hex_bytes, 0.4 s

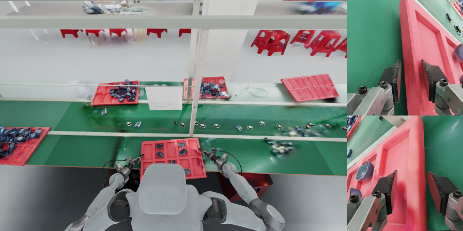R 221 1200 556, -58 43 69, 68 72 12, 39. L -288 1204 507, 44 44 78, 70 -71 1, 23. Camera 1231, -1 79 62, 100 1 0

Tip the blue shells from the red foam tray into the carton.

7D280D8007C77CB81999D7F98087FF8147E37F0FFF
